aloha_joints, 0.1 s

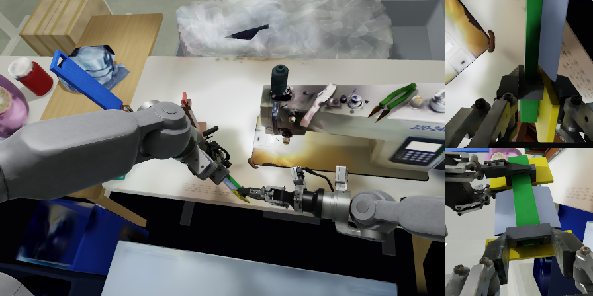R joints -151 -42 78 109 146 -2 -33, 386 81 147, 17 97 -15, 16 -18 -97, 42. L joints 103 58 -60 -110 -33 -2 40, 452 149 142, 16 -17 -97, -69 69 -23, 25. Camera 154 -2 870, 44 18 -88, 8 -98 -16
[1.801, 1.011, -1.050, -1.927, -0.577, -0.041, 0.695, 0.28, -2.632, -0.738, 1.353, 1.901, 2.547, -0.032, -0.569, 0.47]

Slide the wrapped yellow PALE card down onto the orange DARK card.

[1.801, 1.011, -1.050, -1.927, -0.577, -0.039, 0.695, 0.00, -2.638, -0.738, 1.353, 1.900, 2.544, -0.029, -0.581, 0.66]
